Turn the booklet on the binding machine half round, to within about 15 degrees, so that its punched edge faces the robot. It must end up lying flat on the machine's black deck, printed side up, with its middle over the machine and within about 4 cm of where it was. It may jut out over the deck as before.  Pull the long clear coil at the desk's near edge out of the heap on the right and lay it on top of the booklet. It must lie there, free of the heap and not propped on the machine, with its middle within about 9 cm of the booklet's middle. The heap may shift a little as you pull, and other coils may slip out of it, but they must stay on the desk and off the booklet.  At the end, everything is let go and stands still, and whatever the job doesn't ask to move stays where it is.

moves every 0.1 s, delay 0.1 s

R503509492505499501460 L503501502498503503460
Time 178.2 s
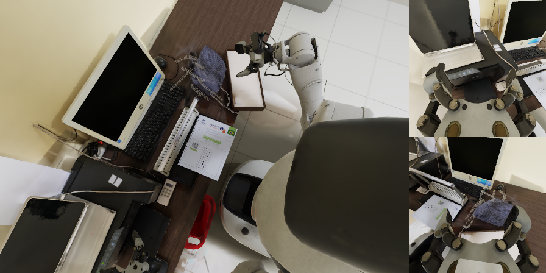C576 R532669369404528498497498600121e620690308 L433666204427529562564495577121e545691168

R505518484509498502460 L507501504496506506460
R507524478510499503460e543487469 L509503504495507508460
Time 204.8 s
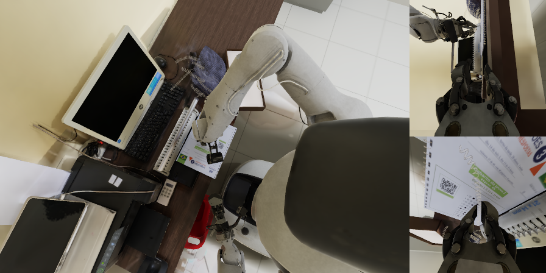C576 R504726303499600505403500477008e542601331 L513726240474501596500600499026e526666127

R496506497
R497506497
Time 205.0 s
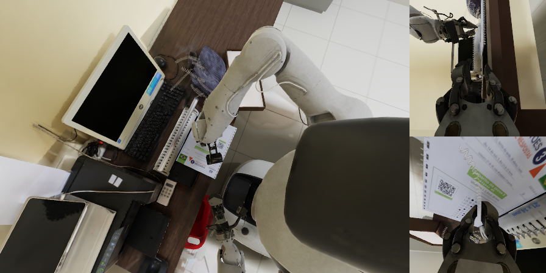C576 R504727303499600505403500477008e541602330 L513726240474501596500600499026e526666127

R497505497e498508502
R498503498e499507503
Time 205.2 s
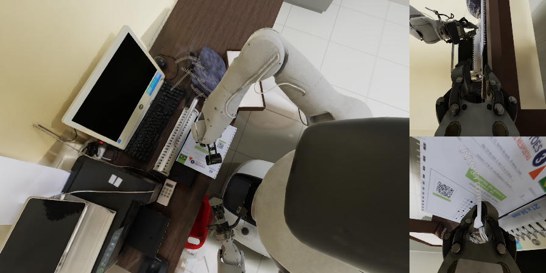C576 R503728302499600506403500477008e541603330 L513726240474501596500600499026e526666127

hold
hold
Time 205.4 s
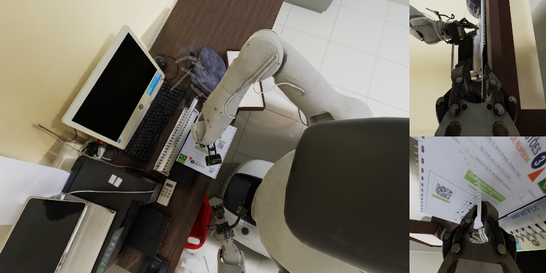C576 R503728302499600505403500477008e541604330 L513726240474501596500600499026e526666127

hold
hold
R500500500500500500523
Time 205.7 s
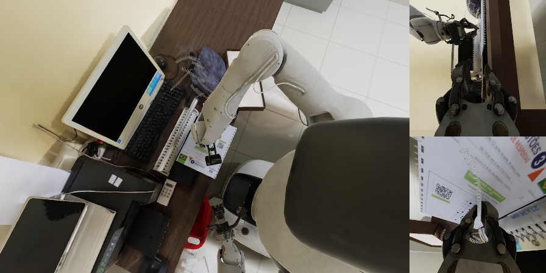C576 R503728302499600505403500477008e541604330 L513726240474501596500600499026e526666127

R500500500500500500523
R500500500500500500518
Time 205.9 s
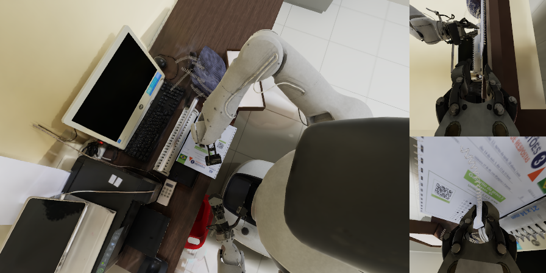C576 R503728302499600505403500477019e541604330 L513726240474501596500600499026e526666127

hold
hold
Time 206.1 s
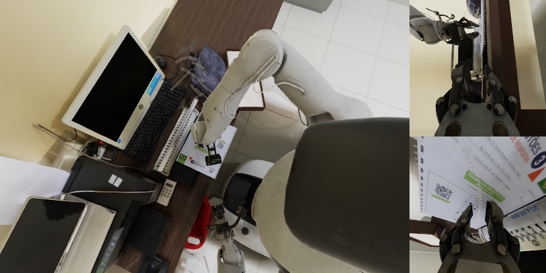C576 R503728302499600505403500477029e541604330 L513726240474501596500600499026e526666127

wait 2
R500494500
R500488500
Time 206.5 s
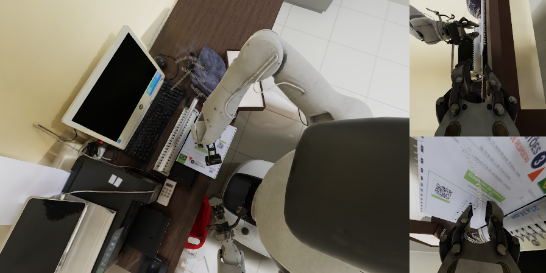C576 R503728302499600505403500477029e541604331 L513726240474501596500600499026e526666127

R504471500
R508458501
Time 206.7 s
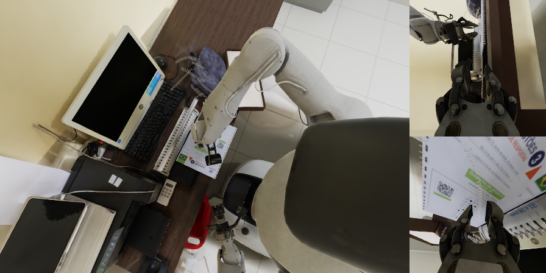C576 R504725302499600505403501477029e542601331 L513726240474501596500600499026e526666127

R514450503
R519448504
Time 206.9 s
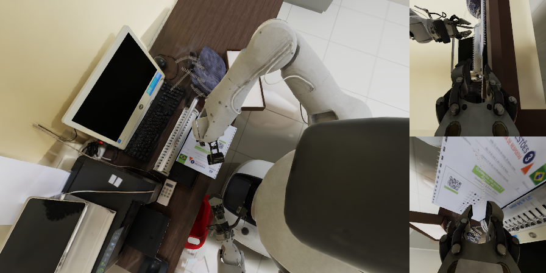C576 R506716302500600505403501477029e547595332 L513726240474501596500600499026e526666127

R513468502e524480510
R502488501e510496506
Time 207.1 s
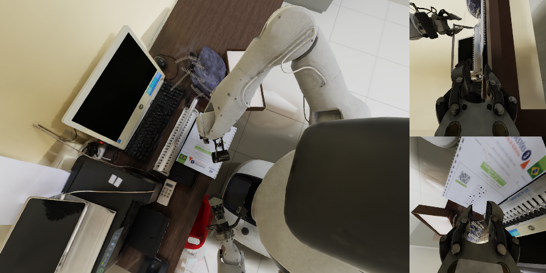C576 R510708303499600506403501477029e552589334 L513726240474501596500600499026e526666127

hold
hold
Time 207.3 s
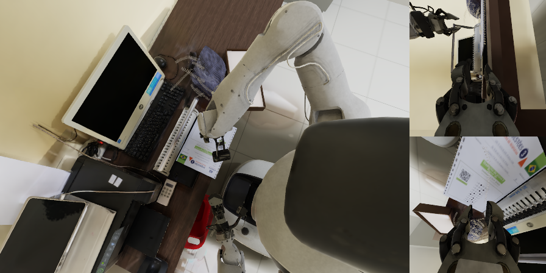C576 R510706303499600506403500477029e554588335 L513726240474501596500600499026e526666127

hold
hold
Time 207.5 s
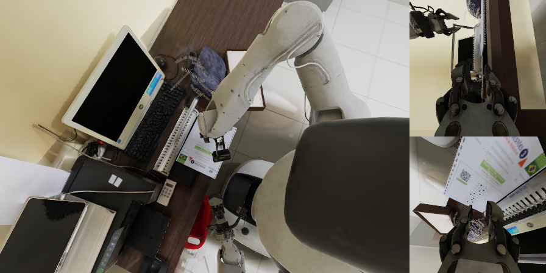C576 R510706303499600505403500477029e554588335 L513726240474501596500600499026e526666127

hold
hold
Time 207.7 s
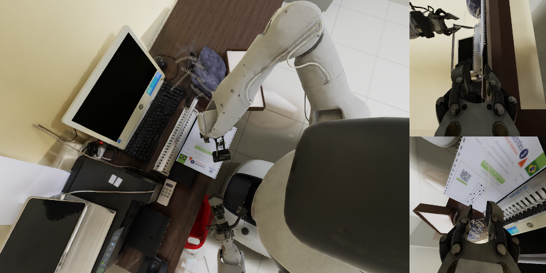C576 R510706303499600505403500477029e554588335 L513726240474501596500600499026e526666127

hold
hold
